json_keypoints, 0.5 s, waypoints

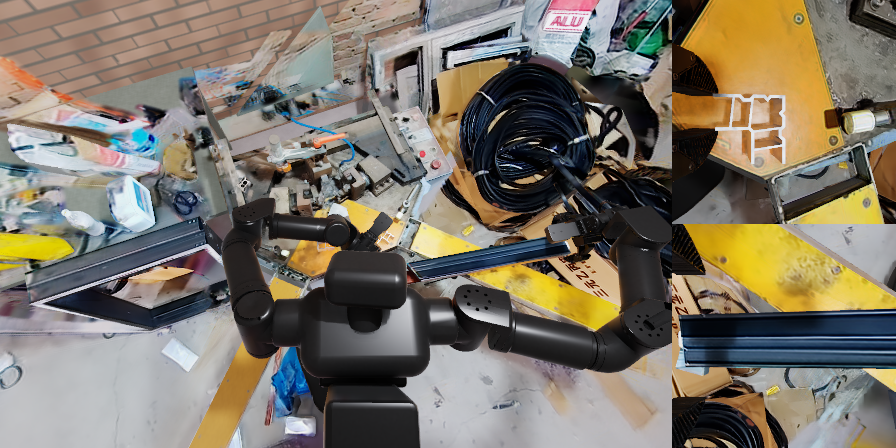R 255 -667 173, 2 -8 -100, 99 16 0, 101. L 292 -72 21, 28 -24 -93, -67 -75 0, 29. Camera -26 49 1241, 31 1 -95, -1 -100 -1
{"right": {"points": [253.1, -656.7, 292.8, 195.7, -676.6, 173.0, 315.0, -657.0, 173.5]}, "left": {"points": [259.0, -42.3, 132.5, 276.0, -90.1, 20.9, 308.9, -53.3, 21.1]}}

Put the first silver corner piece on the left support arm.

{"right": {"points": [254.5, -657.6, 293.4, 196.4, -676.9, 174.0, 315.3, -658.3, 173.8]}, "left": {"points": [259.3, -42.2, 152.5, 285.7, -79.1, 41.0, 299.1, -64.3, 41.0]}}
